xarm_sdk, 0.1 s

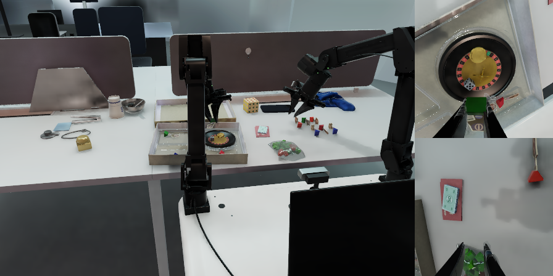R 347 -113 101, 24 34 -91, -19 -90 -38, 23. L 348 197 96, -17 -23 -96, -52 -81 28, 20. Camera -619 366 559, 87 -13 -48, -15 -99 0
right.set_servo_cartesian([346.9, -112.6, 101.0, -157.1, -9.0, -15.6])
right.set_gripper_position(222)
left.set_servo_cartesian([347.9, 196.9, 95.8, 163.5, 1.3, -32.9])
left.set_gripper_position(195)

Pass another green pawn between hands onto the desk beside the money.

right.set_servo_cartesian([331.9, -94.7, 107.8, -151.1, -10.0, -19.2])
right.set_gripper_position(230)
left.set_servo_cartesian([340.3, 161.9, 97.7, 160.2, 1.2, -33.2])
left.set_gripper_position(81)
